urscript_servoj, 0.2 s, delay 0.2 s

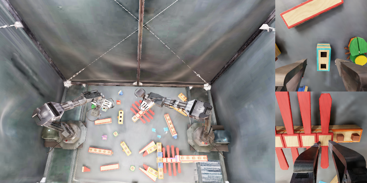R joints -28 22 5 -1 59 18, 212 -74 60, 5 5 -100, 69 -72 0, 12. L joints 43 -4 38 1 55 148, 203 251 69, 1 -2 -100, 27 96 -1, 56. Camera -220 17 1235, 43 -1 -90, 2 -100 2
servoj([-0.4835, 0.3758, 0.0816, -0.0097, 1.0258, 0.3201]) # right
rq_move(210) # right
servoj([0.7569, -0.0713, 0.6572, 0.0152, 0.9524, 2.5759]) # left
rq_move(46) # left

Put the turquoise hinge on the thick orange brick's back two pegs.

servoj([-0.4854, 0.3902, 0.0902, -0.0098, 1.0214, 0.3179]) # right
rq_move(213) # right
servoj([0.7682, -0.0547, 0.6746, 0.0177, 0.9399, 2.5793]) # left
rq_move(41) # left
